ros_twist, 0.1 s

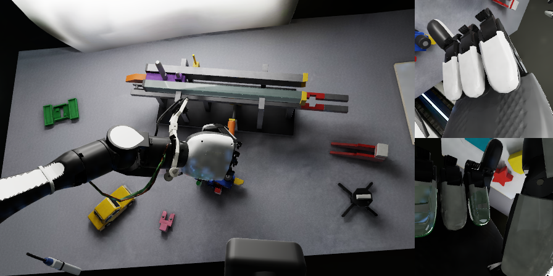R 392 -493 139, -17 30 -94, -88 38 29, 30, tips 48 101 69, 50 47 74, 23 76 8, 36 74 -7, 49 74 -22. L 339 109 106, 5 2 -100, -13 -99 -3, 30, tips 27 -108 64, 26 -51 67, 13 -81 2, 28 -79 -10, 44 -78 -23. Camera 142 22 852, 28 12 -95, 7 -99 -11

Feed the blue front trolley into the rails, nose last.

right_twist: {linear: {x: 0.000, y: 0.000, z: 0.000}, angular: {x: 0.00, y: 0.00, z: 0.00}}
right_gripper: {position: 0.035}
right_thumb: {thumb_x: 0.000, thumb_y: 0.000, thumb_z: 0.000}
right_index: {index_x: 0.000, index_y: 0.000, index_z: 0.000}
right_middle: {middle_x: 0.000, middle_y: 0.000, middle_z: 0.000}
right_ring: {ring_x: 0.000, ring_y: 0.000, ring_z: 0.000}
right_little: {little_x: 0.000, little_y: 0.000, little_z: 0.000}
left_twist: {linear: {x: -0.008, y: -0.009, z: -0.025}, angular: {x: -0.02, y: 0.07, z: -0.20}}
left_gripper: {position: 0.036}
left_thumb: {thumb_x: 0.000, thumb_y: 0.000, thumb_z: 0.000}
left_index: {index_x: 0.000, index_y: 0.000, index_z: 0.000}
left_middle: {middle_x: 0.000, middle_y: 0.000, middle_z: 0.000}
left_ring: {ring_x: 0.000, ring_y: 0.000, ring_z: 0.000}
left_little: {little_x: 0.000, little_y: 0.000, little_z: 0.000}
